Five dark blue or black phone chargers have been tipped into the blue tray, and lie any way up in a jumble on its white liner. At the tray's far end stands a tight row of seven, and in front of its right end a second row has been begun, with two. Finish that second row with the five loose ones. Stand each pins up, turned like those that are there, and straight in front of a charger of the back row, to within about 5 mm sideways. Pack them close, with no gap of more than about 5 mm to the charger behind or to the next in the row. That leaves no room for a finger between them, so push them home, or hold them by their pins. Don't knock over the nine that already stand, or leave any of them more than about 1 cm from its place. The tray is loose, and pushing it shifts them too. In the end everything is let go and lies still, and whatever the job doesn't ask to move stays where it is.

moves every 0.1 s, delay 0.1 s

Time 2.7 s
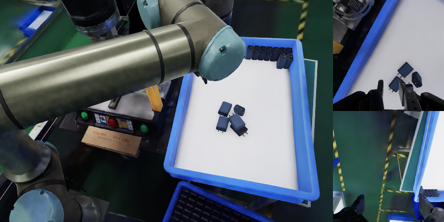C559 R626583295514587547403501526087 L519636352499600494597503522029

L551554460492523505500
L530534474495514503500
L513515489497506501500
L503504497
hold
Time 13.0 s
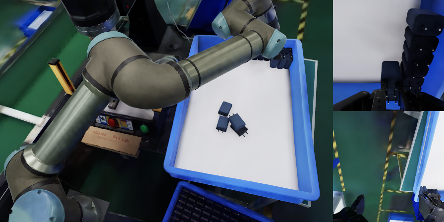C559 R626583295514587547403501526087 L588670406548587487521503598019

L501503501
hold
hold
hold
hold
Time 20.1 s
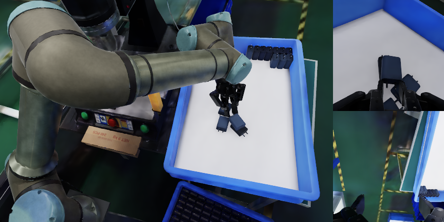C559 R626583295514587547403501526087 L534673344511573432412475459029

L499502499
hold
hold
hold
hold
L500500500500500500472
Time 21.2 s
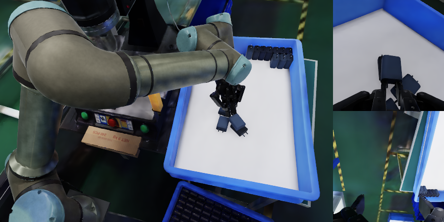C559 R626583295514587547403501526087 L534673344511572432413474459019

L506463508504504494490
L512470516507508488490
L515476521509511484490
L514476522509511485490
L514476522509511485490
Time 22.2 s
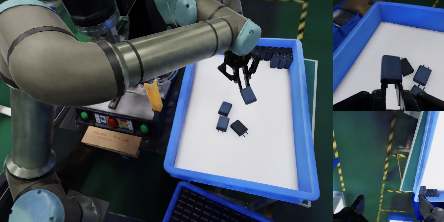C559 R626583295514587547403501526087 L544650358523579443403515482019

L499498502
L499498501
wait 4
L501500502501501499490
L505502506503503496490
L510506512506506492490
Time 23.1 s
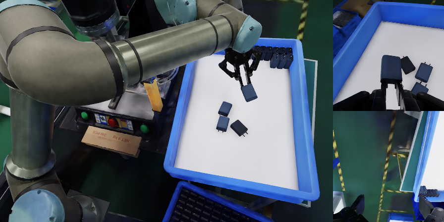C559 R626583295514587547403501526087 L545649359524580444403518485019

L515512517509510488490
L518515522512513484490
L522517527515516481490
L524518530518518480490
L526520533520520479490
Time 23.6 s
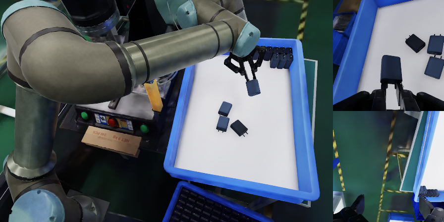C559 R626583295514587547403501526087 L553654368533582453409541508019

L528518535523522477490
L528517537525523477490
L528516537527523478490
L526514537529522479490
L524513535530522479490
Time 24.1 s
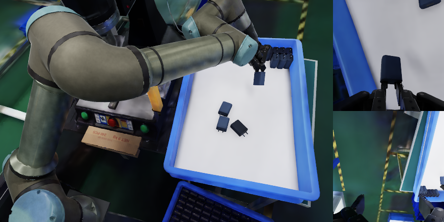C559 R626583295514587547403501526087 L565662384550582471440557556019

L522511533530522481490
L519510531529521483490
L517507529529518485490
L514505526527516486490
L512505522525514489490
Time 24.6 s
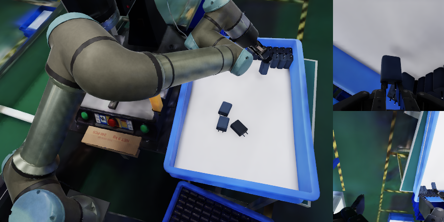C559 R626583295514587547403501526087 L575665399567574489479533592019

L509505518522512491490
L507503514519509493490
L504502511514507495490
L502503506508504497490
L501503503503502499490
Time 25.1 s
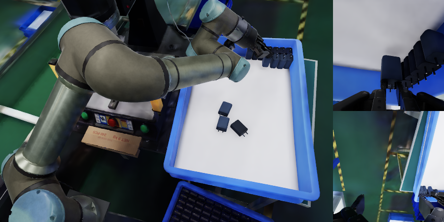C559 R626583295514587547403501526087 L578665406575566499497505600019

hold
L500502500
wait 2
L501503501
L502504502
L503504502
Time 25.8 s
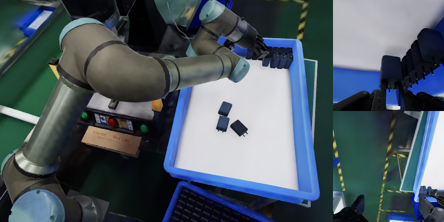C559 R626583295514587547403501526087 L579666406575566500498503600019

L503503502
L503503502
L503503501
L502503501
L502502501
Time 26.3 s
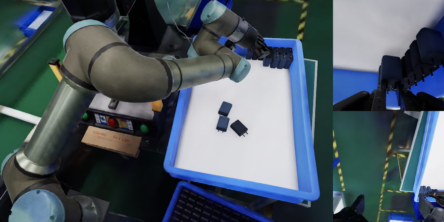C559 R626583295514587547403501526087 L580667407575566500498503600019

L502502501
L502502501
L502503500
L502502501
L502502500
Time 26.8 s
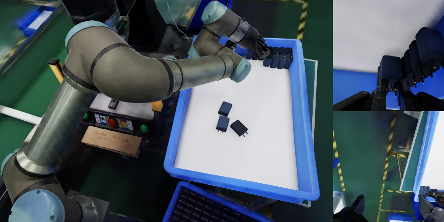C559 R626583295514587547403501526087 L581668408575566500498503600019

L502502500
L502503500
L502503500
L502503500
L501502499
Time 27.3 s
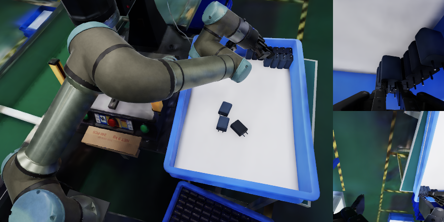C559 R626583295514587547403501526087 L581669408575566499498503600019

hold
hold
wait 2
L501500499500500500514
L501500499500500500510
L500500500500500500510
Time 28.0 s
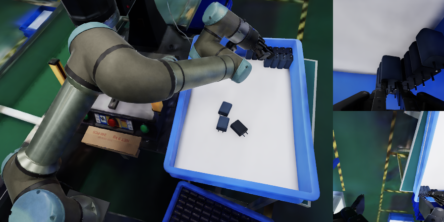C559 R626583295514587547403501526087 L582670408575566499498503600023

hold
hold
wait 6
L496486500
L492471500
L492471497501502506500
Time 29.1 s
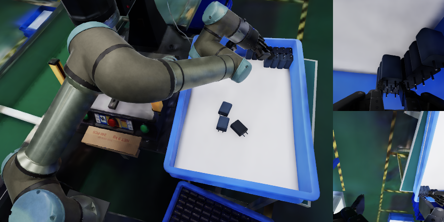C559 R626583295514587547403501526087 L581667408575566499498503600029

L494481493502503511500
L497490491503504515500
L498488490503504514500
L497488490503505514500
L497488490503505514500
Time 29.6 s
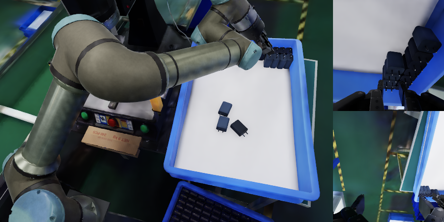C559 R626583295514587547403501526087 L578661405561579498503500600029

L499491494502503509500
L501495497501501504500
L501498499
L501498499
L502497500
L502498500
L501498500
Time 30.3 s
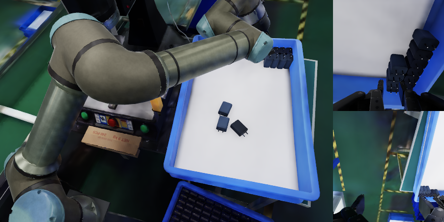C559 R626583295514587547403501526087 L577658403553585498506499600029

hold
hold
hold
hold
L501503493501501502500
L503514472502504508500
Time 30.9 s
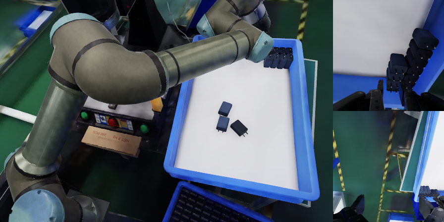C559 R626583295514587547403501526087 L577658403552585498506499600029

L502528443503508518500
L497538417506513527500
L486540400510518534500
L472536391513523538500
L459525392516527540500
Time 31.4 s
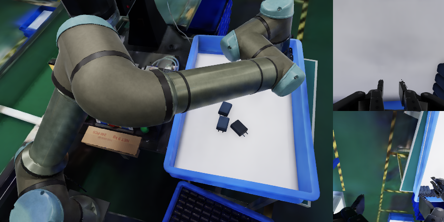C559 R626583295514587547403501526087 L575672371518598500526495596029

L450512402519531540500
L447498416521533538500
L451487433520532534500
L460481449518529528500
L471481465514524521500
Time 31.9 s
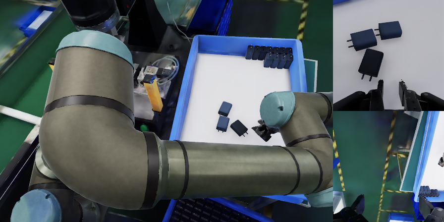C559 R626583295514587547403501526087 L553674331468588535571498571029

L483487479509516513500
L492494491504507506500
L498499498
hold
hold
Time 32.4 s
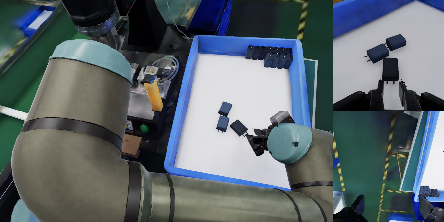C559 R626583295514587547403501526087 L547670323463578551583503556029

hold
L499504502
L498507504
L497510505
L496510505
L497509504
L497507503
L497507503
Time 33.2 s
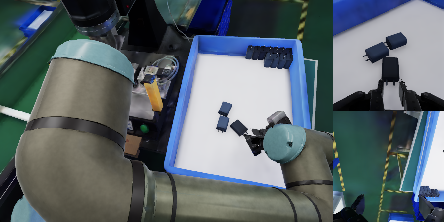C559 R626583295514587547403501526087 L546673325463578551583503556029

L497507503
L498507503
L498506503
L498506503
L497505503
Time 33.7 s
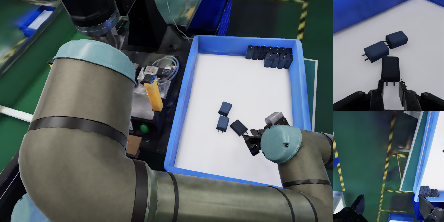C559 R626583295514587547403501526087 L545675325463578551583503556029

L497505502
L498505502
L499504502
L498504502
L498504502
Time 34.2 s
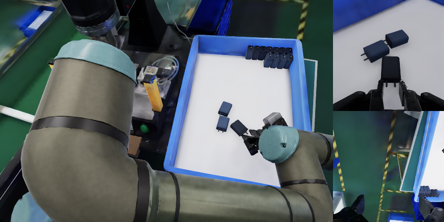C559 R626583295514587547403501526087 L545676326463578551583503556029

L498504502
L498504502
L498504502
L498505502
L498505502
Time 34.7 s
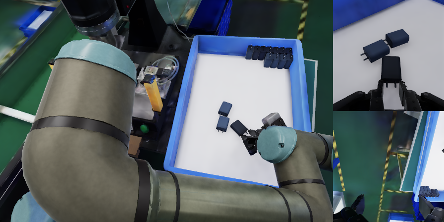C559 R626583295514587547403501526087 L545677326463578551583503556029

L498505502
L498504502
L499503502
L499502501
L499501501
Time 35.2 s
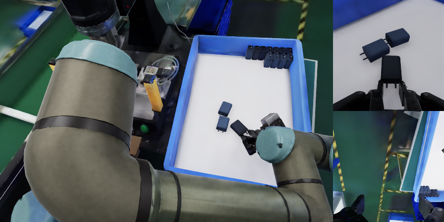C559 R626583295514587547403501526087 L544678327463578551583503556029

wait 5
L500501500500500500472
L500501500500500500472
L500500500500500500474
L500500500500500500482
L500484500500500500482
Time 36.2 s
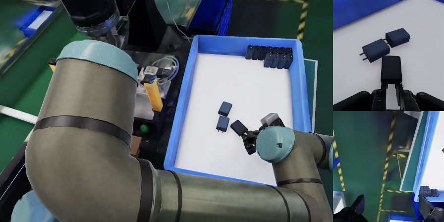C559 R626583295514587547403501526087 L544679327463578551583503556019

L500468500500500500482
L503465506495496494490
L505475512491492488490
L507483516488489484490
L507483515489490483490
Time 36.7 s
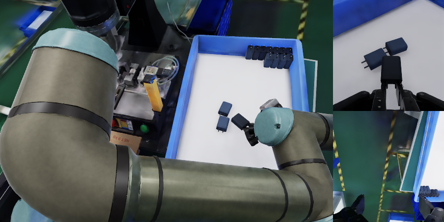C559 R626583295514587547403501526087 L545669330466584543579500561019

L507483516489490483490
L506482516489490483490
L507482516488489484490
L506482515488489484490
L507483516488490484490
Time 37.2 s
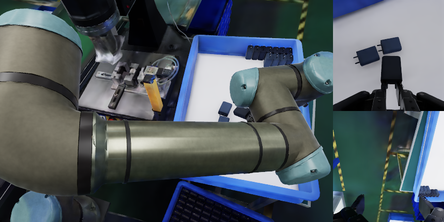C559 R626583295514587547403501526087 L548661337485596522567494574019

L507482516489490483490
L507483516489490484490
L506482515489489484490
L507482516488489484490
L507481516488489483490
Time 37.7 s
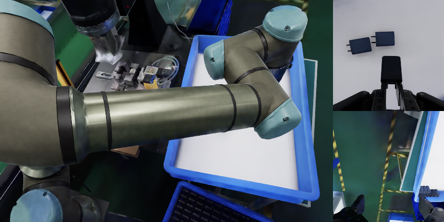C559 R626583295514587547403501526087 L551654345508600503551493586019

L507481516489490484490
L506481516489490484490
L506481516489490484490
L506482516488489483490
L507481516489489484490
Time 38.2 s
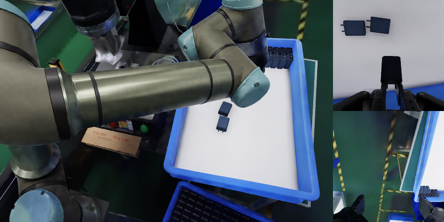C559 R626583295514587547403501526087 L554646352534593489535499594019

L507481516488489484490
L504489510493494490490
L501496504497497495490
hold
hold
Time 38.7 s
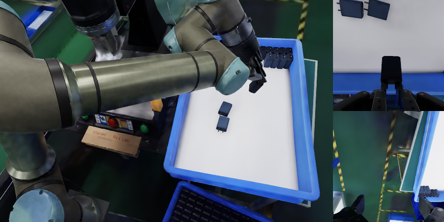C559 R626583295514587547403501526087 L556641357551584483525505597019

L501498499
L501498499
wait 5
L505502506
L517508525498499496490
L530519550497498492490
L536531574496497488490
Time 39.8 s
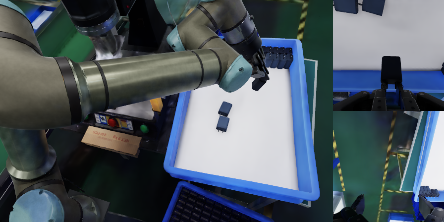C559 R626583295514587547403501526087 L560642362554582482524505597019

L534541587497497487490
L526548591497497486490
L515550585498498487490
L505545568499498489490
L499532544500499493490
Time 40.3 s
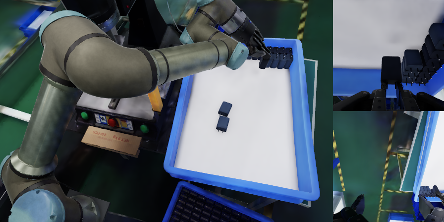C559 R626583295514587547403501526087 L573660400571568482521504598019

L498516519500499497490
L498506506
L499503501
L499503501
L499503501
L499502501
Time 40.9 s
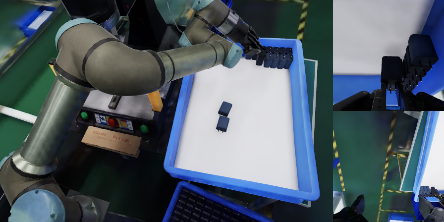C559 R626583295514587547403501526087 L573665407574565482520503598019

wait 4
L501502501
L502503501
L503503502
L503503502
L503503502
